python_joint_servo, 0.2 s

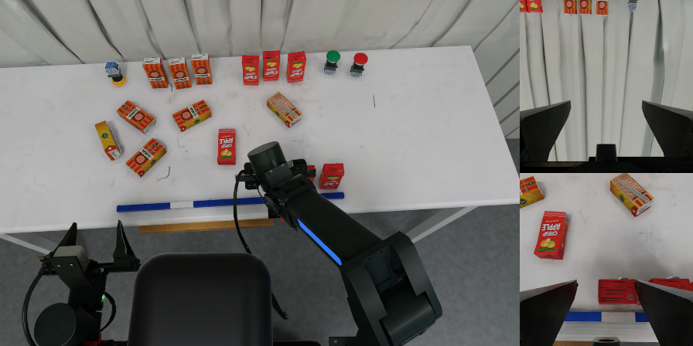R joints 28 104 60 -11 15 -160, 412 -85 144, 61 4 -79, 5 -100 0, 60. L joints 2 0 0 -1 0 -1, 244 256 253, 100 2 -2, -2 100 -4, 84. Camera 61 -48 927, 39 -1 -92, -2 -100 0
right.servo_j([0.496, 1.817, 1.053, -0.184, 0.256, -2.796])
right.gripper.move(0.060)
left.servo_j([0.043, 0.009, -0.004, -0.014, 0.008, -0.020])
left.gripper.move(0.084)

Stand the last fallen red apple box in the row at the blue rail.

right.servo_j([0.523, 1.931, 1.220, -0.287, 0.275, -2.752])
right.gripper.move(0.062)
